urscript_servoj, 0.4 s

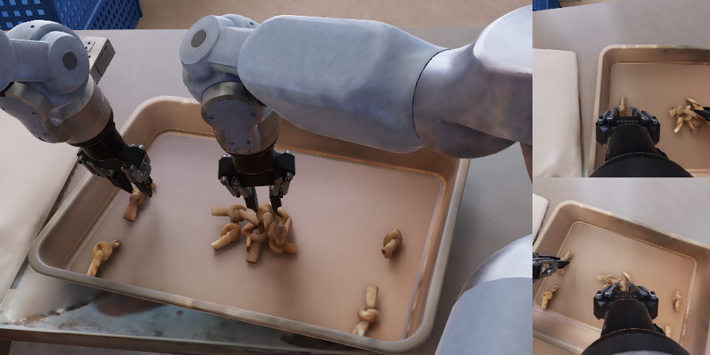R joints 31 70 -77 72 152 -35 58, 626 -58 45, 26 2 -96, 9 -100 0, 20. L joints 135 74 -69 -64 -149 36 -18, 675 134 30, 30 -7 -95, -23 -97 0, 30. Camera 0 -198 705, 71 15 -69, 11 -99 -11
servoj([0.5410, 1.2188, -1.3395, 1.2498, 2.6604, -0.6072, 1.0040]) # right
rq_move(205) # right
servoj([2.3549, 1.2891, -1.1988, -1.1242, -2.5945, 0.6230, -0.3212]) # left
rq_move(181) # left

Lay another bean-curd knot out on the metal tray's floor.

servoj([0.5549, 1.2153, -1.3363, 1.2571, 2.6776, -0.6124, 1.0173]) # right
rq_move(212) # right
servoj([2.3358, 1.2848, -1.2001, -1.1353, -2.6027, 0.6338, -0.3271]) # left
